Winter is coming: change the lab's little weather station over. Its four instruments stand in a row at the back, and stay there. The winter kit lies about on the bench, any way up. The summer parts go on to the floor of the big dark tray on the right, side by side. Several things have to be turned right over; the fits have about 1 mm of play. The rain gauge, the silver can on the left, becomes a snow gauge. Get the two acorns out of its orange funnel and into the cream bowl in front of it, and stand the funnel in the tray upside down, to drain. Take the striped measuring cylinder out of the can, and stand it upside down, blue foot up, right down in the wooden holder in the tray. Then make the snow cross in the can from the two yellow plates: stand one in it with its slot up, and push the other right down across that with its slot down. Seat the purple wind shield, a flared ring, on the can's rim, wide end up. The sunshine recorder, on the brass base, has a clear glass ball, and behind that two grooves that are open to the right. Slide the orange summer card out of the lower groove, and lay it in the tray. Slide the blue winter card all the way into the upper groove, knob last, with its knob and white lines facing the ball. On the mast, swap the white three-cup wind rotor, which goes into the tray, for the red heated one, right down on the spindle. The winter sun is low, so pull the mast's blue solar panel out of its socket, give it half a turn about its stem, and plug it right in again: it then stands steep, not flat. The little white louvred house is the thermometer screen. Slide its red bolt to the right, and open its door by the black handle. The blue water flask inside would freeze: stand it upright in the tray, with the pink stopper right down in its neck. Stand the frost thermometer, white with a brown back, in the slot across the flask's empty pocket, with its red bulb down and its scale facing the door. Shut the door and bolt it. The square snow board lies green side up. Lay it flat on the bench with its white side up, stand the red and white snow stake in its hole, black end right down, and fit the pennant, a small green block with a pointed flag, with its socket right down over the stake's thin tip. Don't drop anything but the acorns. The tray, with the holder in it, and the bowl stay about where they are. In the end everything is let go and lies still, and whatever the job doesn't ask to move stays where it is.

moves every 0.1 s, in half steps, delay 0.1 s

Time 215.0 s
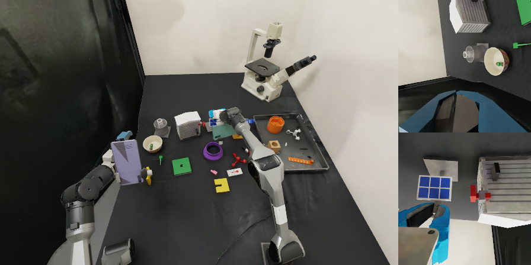C549 R520687445484567573402501478012 L438649358517548586493588453048

R503492480
R504490475
R504492475
R504490475501498502490
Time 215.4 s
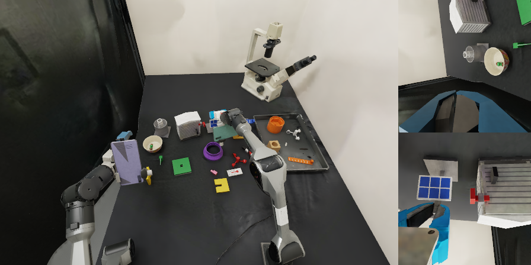C549 R521687442484567572402501478012 L438649358517548586493588453048

R504490475
R506490474
R507492476
R506490478
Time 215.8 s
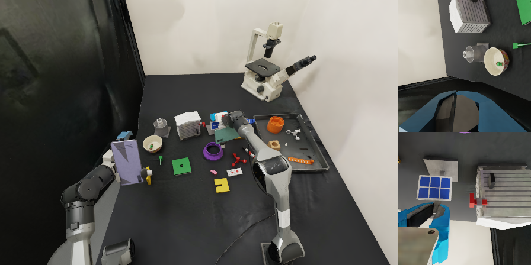C549 R522687438484568572403501477012 L438649358517548586493588453048

R505490484
R504492486
R504494486
R504498491
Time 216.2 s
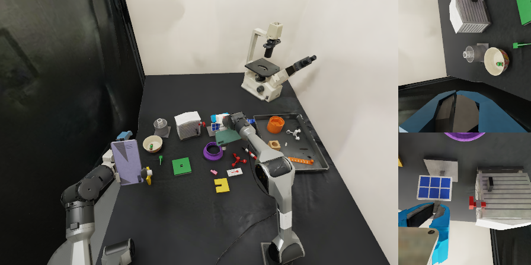C549 R523687436484568572403501477012 L438649358517548586493588453048

R502502495
hold
hold
hold
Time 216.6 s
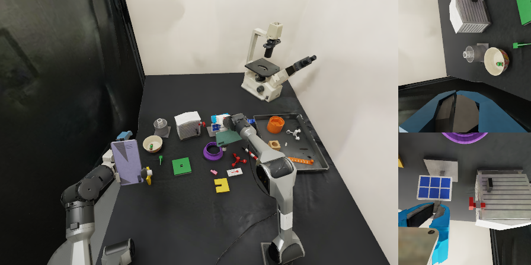C549 R523687435484567572403501477012 L438649358517548586493588453048

hold
hold
hold
hold
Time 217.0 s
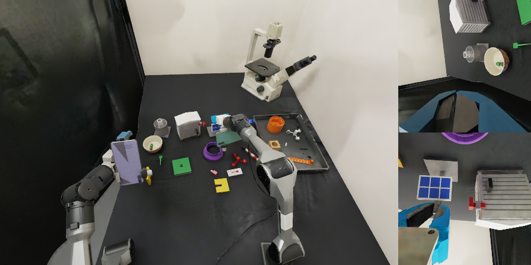C549 R523687435483567573403501477012 L438649358517548586493588453048

hold
R500502500500500500535
R500502500499500498535
R500500500500500500526
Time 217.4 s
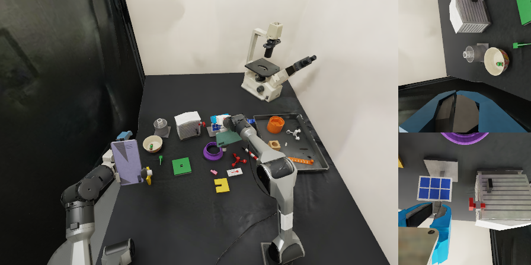C549 R523687435483567573403501477029 L438649358517548586493588453048

R500498500500500500507
hold
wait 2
R501486490
R504478477
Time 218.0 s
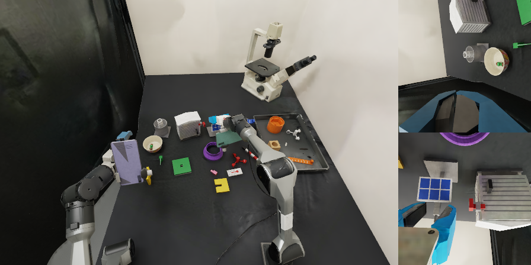C549 R523688434484567572403501477045 L438649358517548586493588453048

R506466465
R506460458
R505464460
R503472464
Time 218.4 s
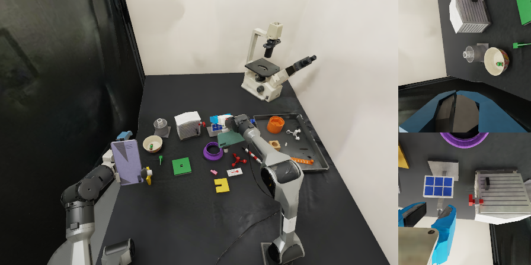C549 R525683430483567573403500478045 L438649358517548586493588453048

R500484475
R498496485
R496502493
R494504494
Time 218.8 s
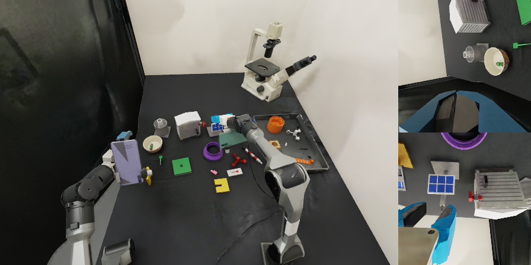C549 R526679427483566573402500478045 L438649358517548586493588453048

R495502496
R495502496
R495502496
R495502496
R495502496
R495500496
R496500497
hold
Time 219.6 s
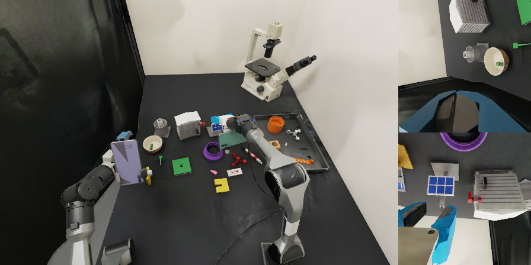C549 R526679426484567573403500478045 L438649358517548586493588453048

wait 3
R503492480497500499500
R508488461496502500500
R518498437493510499500
R523512426490516499500
R524522432488518500500
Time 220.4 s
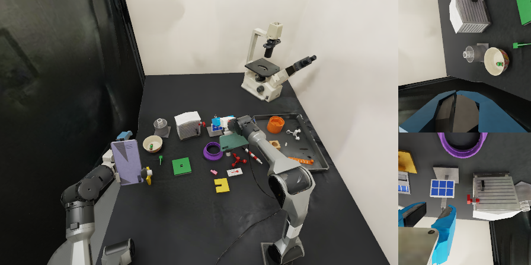C549 R527678419486569571402500480045 L438649358517548586493588453048

R527530433488520500496
R531534432490522499500
R532534434492522498500
R534534433495522498500
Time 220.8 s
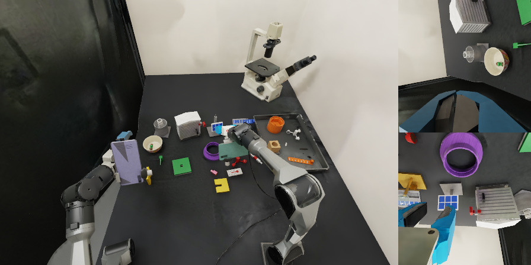C549 R531682409493572569401500490042 L438649358517548586493588453048

R536534432495522498500
R534530438496520497500
R534530438499520498500
R537532434499520498500
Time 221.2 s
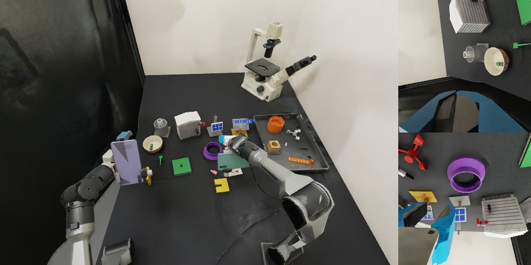C549 R536687396503575567400502503042 L438649358517548586493588453048

R533530440500516500500
R533530440502516499500
R536530437503516498500
R530526447504514500500
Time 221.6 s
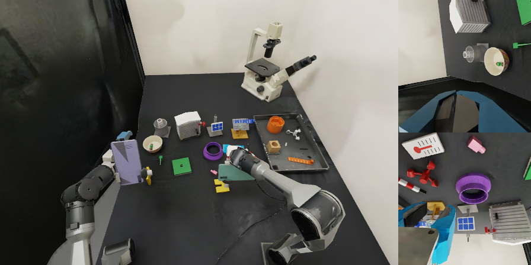C549 R541691386509574566401502511042 L438649358517548586493588453048

R529524454504512500500
R528524459504510500500
R525522463504508500500
R519516476504506500500
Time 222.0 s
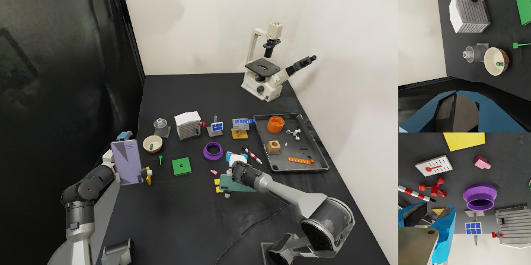C549 R546696376514572568402502518042 L438649358517548586493588453048

R516516487503506501500
R511516491
R510518492
R510518492502502499500
